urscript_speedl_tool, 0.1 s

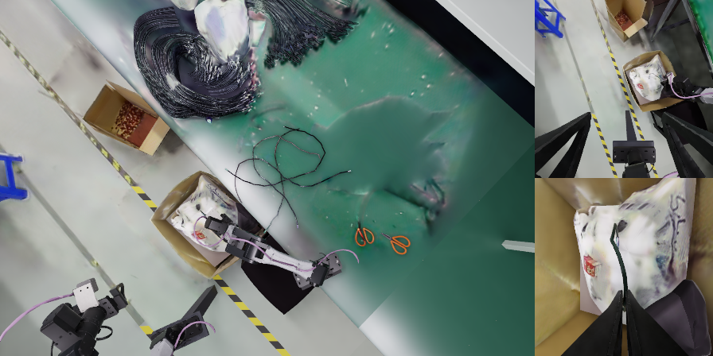R -258 1468 -27, -42 89 17, 66 17 73, 4. L -508 935 -240, -17 89 41, 92 -1 40, 90. Camera 1235, 0 99 14, 100 0 0

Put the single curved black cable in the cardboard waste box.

speedl(in_tool([-0.077, 0.032, 0.143, 0.03, 0.05, 0.00]), a=5) # right
rq_move(255) # right
speedl(in_tool([0.000, 0.000, 0.000, 0.00, 0.00, 0.00]), a=5) # left
rq_move(0) # left
